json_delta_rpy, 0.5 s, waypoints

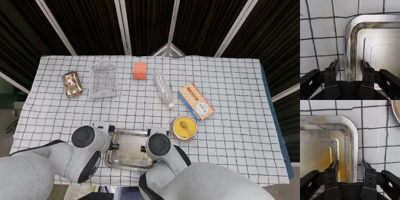R 301 -57 23, 0 0 -100, -8 -100 0, 45. L 317 174 23, 0 -1 -100, -8 -100 1, 44. Camera 246 -22 855, 37 0 -93, 3 -100 1

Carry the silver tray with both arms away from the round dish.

{"right": {"position": {"x": 2.6, "y": -0.6, "z": 6.7}, "rotation": {"roll": -0.1, "pitch": -0.4, "yaw": -0.2}, "grip": 0.00}, "left": {"position": {"x": 3.2, "y": 3.5, "z": 5.4}, "rotation": {"roll": 0.3, "pitch": -0.5, "yaw": -0.1}, "grip": 0.00}}
